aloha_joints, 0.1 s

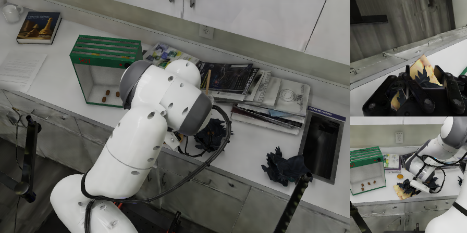R joints -15 42 21 -124 31 156 -18, 496 134 63, -11 44 -89, 22 88 41, 56. Camera -135 -285 1227, 52 28 -80, 47 -88 0
[-0.265, 0.737, 0.373, -2.170, 0.537, 2.728, -0.306, 0.63]

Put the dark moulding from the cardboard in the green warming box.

[-0.262, 0.773, 0.381, -2.150, 0.539, 2.770, -0.330, 0.59]
